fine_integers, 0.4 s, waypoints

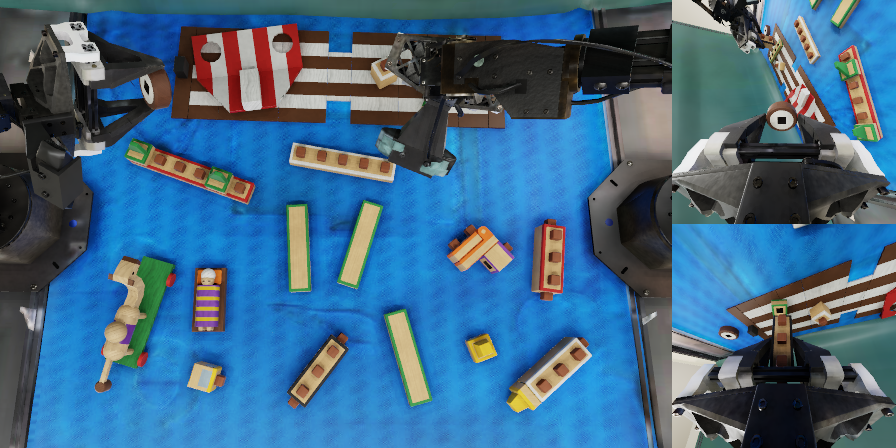R 195 -140 96, 47 -14 -87, 37 93 5, 31. L 131 232 177, 42 -75 -51, -37 37 -85, 51. Camera -138 9 678, 20 0 -98, 1 -100 0
19525,-14003,9601,5091,25831,-685,3093,13070,23191,17657,-8277,24448,-14564,5075

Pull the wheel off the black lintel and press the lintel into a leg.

19797,-14211,8319,4953,25862,-723,0,15782,27318,12774,-9699,25894,-9380,953
